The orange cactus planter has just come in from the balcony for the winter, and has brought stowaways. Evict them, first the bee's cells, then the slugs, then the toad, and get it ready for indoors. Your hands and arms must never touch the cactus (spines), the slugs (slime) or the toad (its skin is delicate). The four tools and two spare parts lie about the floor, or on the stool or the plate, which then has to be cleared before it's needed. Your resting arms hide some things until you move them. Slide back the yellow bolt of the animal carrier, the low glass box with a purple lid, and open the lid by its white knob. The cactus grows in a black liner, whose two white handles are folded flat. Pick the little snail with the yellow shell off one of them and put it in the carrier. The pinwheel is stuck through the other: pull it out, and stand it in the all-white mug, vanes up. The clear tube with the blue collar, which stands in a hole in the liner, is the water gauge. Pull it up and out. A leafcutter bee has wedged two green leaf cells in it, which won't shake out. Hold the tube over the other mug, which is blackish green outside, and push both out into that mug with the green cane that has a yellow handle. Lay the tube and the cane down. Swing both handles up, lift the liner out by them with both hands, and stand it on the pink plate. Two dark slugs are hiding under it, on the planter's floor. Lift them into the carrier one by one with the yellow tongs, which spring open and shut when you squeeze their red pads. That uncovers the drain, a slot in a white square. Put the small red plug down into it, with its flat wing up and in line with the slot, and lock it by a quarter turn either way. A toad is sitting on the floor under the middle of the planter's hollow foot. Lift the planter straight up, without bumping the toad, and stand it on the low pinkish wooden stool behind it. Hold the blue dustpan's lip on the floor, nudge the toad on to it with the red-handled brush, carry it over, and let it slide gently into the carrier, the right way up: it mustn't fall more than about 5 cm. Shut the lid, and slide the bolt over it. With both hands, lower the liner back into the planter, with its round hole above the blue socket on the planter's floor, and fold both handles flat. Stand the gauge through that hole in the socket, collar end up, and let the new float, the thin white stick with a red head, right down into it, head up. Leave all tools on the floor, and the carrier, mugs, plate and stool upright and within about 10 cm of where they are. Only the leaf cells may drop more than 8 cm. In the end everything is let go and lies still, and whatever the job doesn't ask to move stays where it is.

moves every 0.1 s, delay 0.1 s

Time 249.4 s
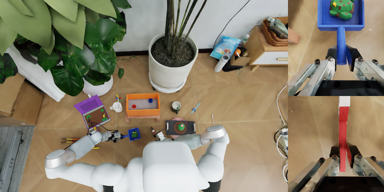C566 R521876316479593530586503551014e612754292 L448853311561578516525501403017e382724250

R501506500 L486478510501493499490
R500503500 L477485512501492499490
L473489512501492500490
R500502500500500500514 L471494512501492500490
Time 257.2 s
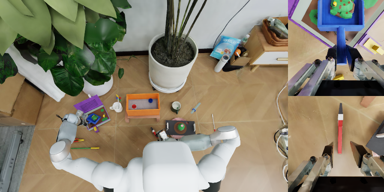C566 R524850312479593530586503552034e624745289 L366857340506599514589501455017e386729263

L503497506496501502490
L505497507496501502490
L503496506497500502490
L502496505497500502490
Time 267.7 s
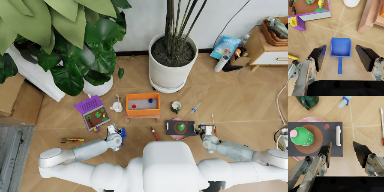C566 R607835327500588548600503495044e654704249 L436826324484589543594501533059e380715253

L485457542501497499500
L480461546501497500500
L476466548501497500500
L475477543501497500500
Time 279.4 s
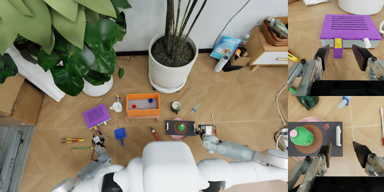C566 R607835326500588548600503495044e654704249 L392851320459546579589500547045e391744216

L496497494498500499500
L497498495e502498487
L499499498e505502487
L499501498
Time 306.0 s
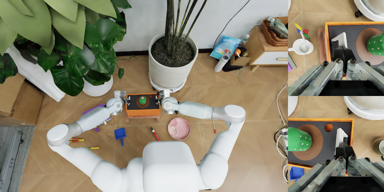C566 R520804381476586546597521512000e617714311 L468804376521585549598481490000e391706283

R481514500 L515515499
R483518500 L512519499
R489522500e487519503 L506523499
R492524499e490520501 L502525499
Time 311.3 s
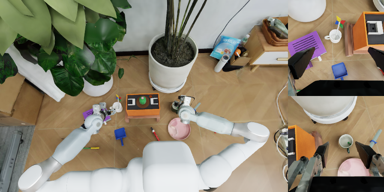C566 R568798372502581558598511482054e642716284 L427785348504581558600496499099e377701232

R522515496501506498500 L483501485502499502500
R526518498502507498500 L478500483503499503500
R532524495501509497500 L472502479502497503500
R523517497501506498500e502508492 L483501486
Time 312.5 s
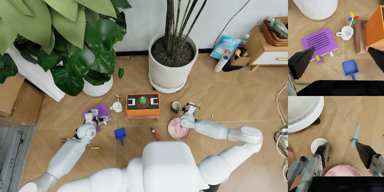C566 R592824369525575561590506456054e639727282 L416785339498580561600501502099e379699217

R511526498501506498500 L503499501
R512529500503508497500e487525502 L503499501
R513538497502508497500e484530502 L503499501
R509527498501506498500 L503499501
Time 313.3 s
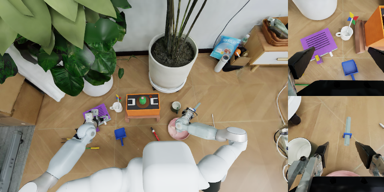C566 R601846368541570558580503440054e630743284 L416785340499579561600500502099e379699217

R508521499501505498500e488521494
R507519500501505498500e488522492
R507519498501505499500
R506515500501503499500
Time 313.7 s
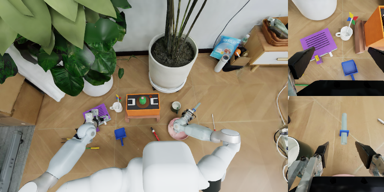C566 R603854367546568556576502435054e625750283 L416785340499579561600500502099e379699218

R505511501501502499500
R504509501501502499500 Le500494502
R503508501501502499500e493513492 Le500494502
R503507502e493514490
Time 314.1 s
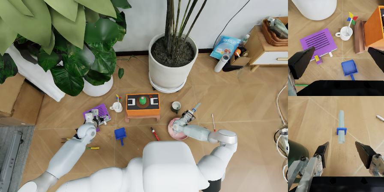C566 R605857367548567556575502434054e622754282 L416785340499579561600500502099e379698218

R503509499501503500500
R503508500
R501505501
R502502501
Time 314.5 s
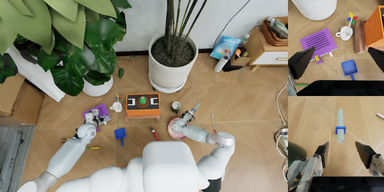C566 R606860366550567555573502432054e620757280 L416785340499579561600500502099e379697218

Re498504496
Re498504497
hold
hold
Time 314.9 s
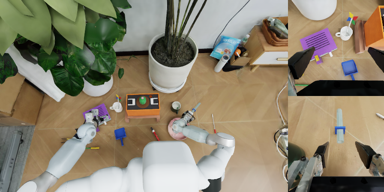C566 R606860366550567555573502432054e620758279 L416785340499579561600500502099e379697218

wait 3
R506511508500500500495
R513523514500500500495
R518525513
R520525512
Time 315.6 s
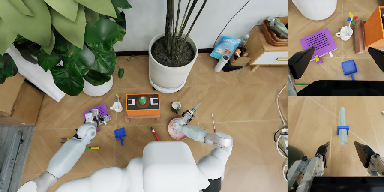C566 R609867371549567556573503432050e616761280 L416785340499579561600500502099e379697218

R520527515e481516497
R515518509e486513495
R513512503
R509510506
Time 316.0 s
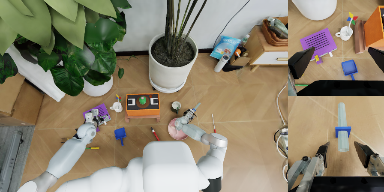C566 R614874376550566556573503432049e611765279 L416785340499579561600500502099e379697218

R506506505
R504501502
R501499501500500500460
R500499501500499500460
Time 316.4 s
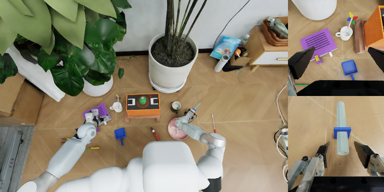C566 R616876376550567556573502432040e610765280 L416785340499579561600500502099e379697218

R500499501500499500461
R500499501500500500480
R500500501500500500479
R500499501500500500479
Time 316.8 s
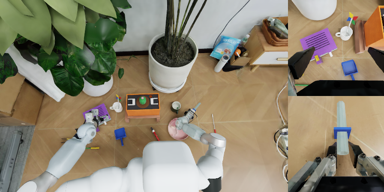C566 R616876377550567556573502432022e612764279 L416785340499579561600500502099e379697218

R500483500
R500467500
R498457504
R495456505
R495473503e513493493
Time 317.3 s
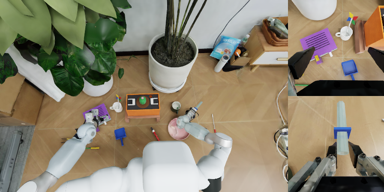C566 R616862376550567555573501431022e618760278 L416785340499579561600500502099e379697218

R497489503e504501494
R499501498
hold
hold
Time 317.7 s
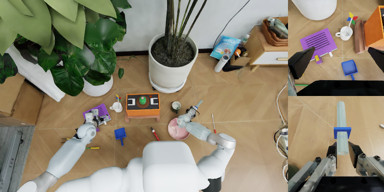C566 R616860377550567556573502432022e620759277 L416785340499579561600500502099e379697218

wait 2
R497489501503497493490
R494478502506494485490
R488476501507492483490
R488477502507491484490
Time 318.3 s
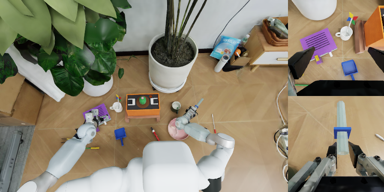C566 R614852377556553564577494437022e619760278 L416785340499579561600500502099e379697218

R491476502507491484490
R492475501507492483490e493509494
R491476501507492483490e492512491
R493480498506493484490
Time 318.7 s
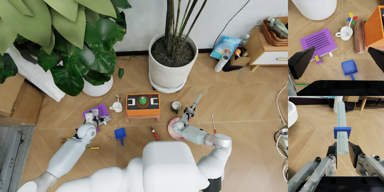C566 R609840379557531576582482445022e617761278 L416785340499579561600500502099e379697218

R495478499506493483490
R494477501507493483490
R493476502507493483490e494511487
R493476502507492483490e495513482
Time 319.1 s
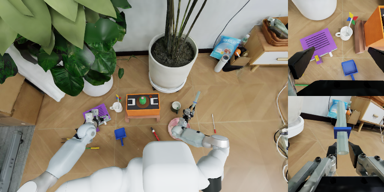C566 R605829380553508584581467452022e615764276 L416785340499579561600500502099e379697218

R497480498506494484490
R497478498507494483490
R495476501507493482490e498506489
R495478500507493482490e499507485
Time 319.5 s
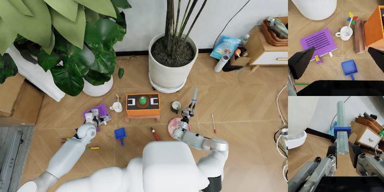C566 R601818380543487589576453456022e614767272 L416785340499579561600500502099e379697218

R498479499507494483490
R497478500507494483490
R496476501507494483490
R498476501507494483490
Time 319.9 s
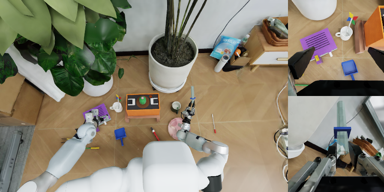C566 R596809379528468591568440458022e614768268 L416785340499579561600500502099e379697218

R499476501507494483490
R499476501507494483490
R498476500507493483490
R497475501507493482490
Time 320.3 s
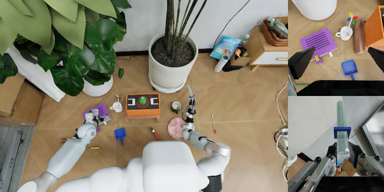C566 R592799379508454588557429458022e616767266 L416785340499579561600500502099e379697218

R498475501507494482490
R497474502508494483490
R497474502508493483490
R498474503508494483490
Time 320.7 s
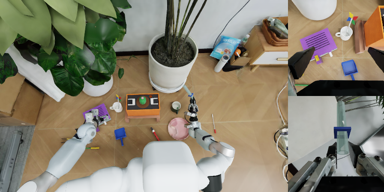C566 R588791379486445582543422455022e621764266 L416785340499579561600500502099e379697218

R497473503508494483490
R495473503508493483490
R494474503508493483490
R493475504508494483490e511488503
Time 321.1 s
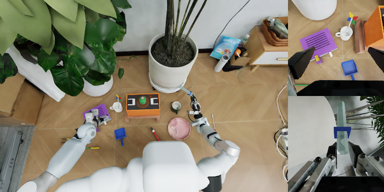C566 R585782379463443573528418450022e625760267 L416785340499579561600500502099e379697218

R489476505508493483490e510489504
R488477506508493484490
R486479507508494484490
R483482506508493483490
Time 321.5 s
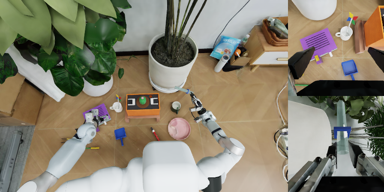C566 R579775380443446562514419443022e629754270 L416785340499579561600500502099e379697218

R479487506507492482490
R478488507508493483490e503490511
R478491507508493483490e500492511
R479492508508494484490
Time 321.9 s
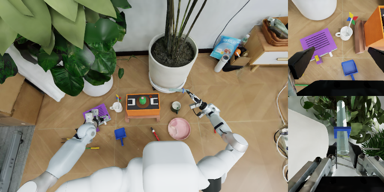C566 R569773380424458549501424435022e630749276 L416785340499579561600500502099e379697218

R478493509508493484490
R477496508508493483490
R476497508508493483490
R475497507508492483490
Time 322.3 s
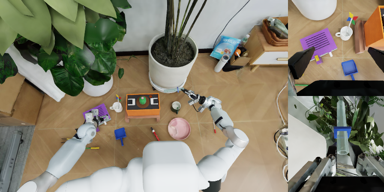C566 R560773383411473536490433427022e630744282 L416785340499579561600500502099e379697218

R475496507508492483490
R475496508508493483490
R474497507508493484490
R474496506508492484490
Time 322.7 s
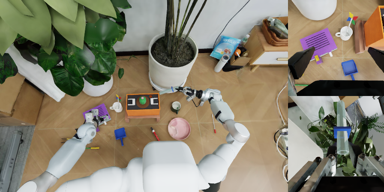C566 R551774385403493524483445418022e629737289 L416785340499579561600500502099e379697218

R473496506508492483490
R473495506508492483490
R473495506508491484490
R473496506507491484490
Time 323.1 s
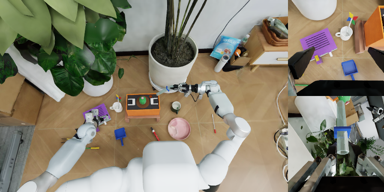C566 R542775387402515513481458411022e628730296 L416785340499579561600500502099e379697218

R473497506507492483490
R473496506508492483490
R472496505508492484490
R472496506508492484490
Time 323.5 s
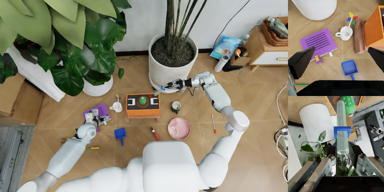C566 R532776390408538506483473405022e623722304 L416785340499579561600500502099e379697218

R473497505508492483490
R472496506508492483490
R472497505508491484490
R473498505508491483490
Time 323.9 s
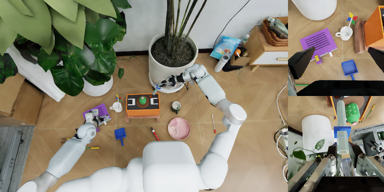C566 R523776393419559501489487401022e616714311 L416785340499579561600500502099e379697218

R474498506507492483490
R476497505507493485490
R483498504505495490490
R491504503503497494490
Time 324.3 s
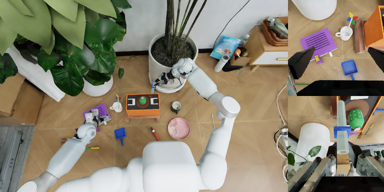C566 R515775395432574500497498400022e608708318 L416785340499579561600500502099e379697218

R496509502502498496490
R497510502501499497490
R497508502501499497490
R497507502501499497490
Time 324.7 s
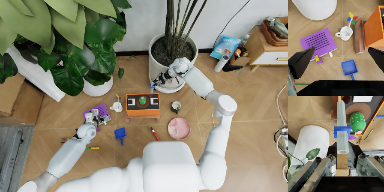C566 R513779395436577500499499400022e604707320 L416785340499579561600500502099e379697218

R497507502501499497490
R497506503
R498506502502500498490
R500504502
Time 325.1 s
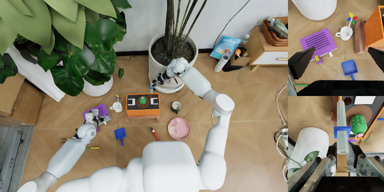C566 R512781396438579501500501400022e602707321 L416785340499579561600500502099e379697218

R500502499
hold
hold
R500502497
R499504494499500500490
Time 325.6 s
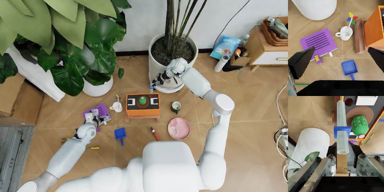C566 R512781396439579501500502400022e602707321 L416785340499579561600500502099e379697218

R498504493
R498504493
R499504493
R499504492499500501490
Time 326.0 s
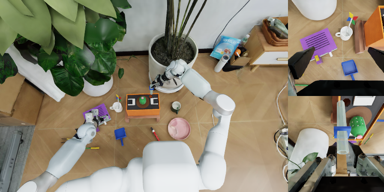C566 R511783393439579501500501400022e604707320 L416785340499579561600500502099e379697218

R498504493
R498504493
R498503493499500500490
R498502494
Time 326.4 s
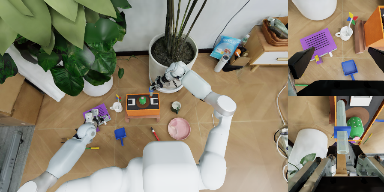C566 R511785390439579500500500400022e605708319 L416785340499579561600500502099e379697218

R499502497
R499504499
R500504500
R500504500
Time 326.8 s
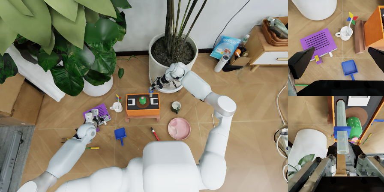C566 R511786390438579499500499400022e605709319 L416785340499579561600500502099e379697218

R500504500
R500505500
R500505501
R500504501
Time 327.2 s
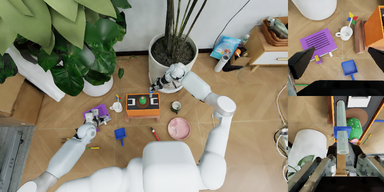C566 R510787389438579499500499400022e605710319 L416785340499579561600500502099e379697218

R501506501
R501508500
R501508500
R500507500
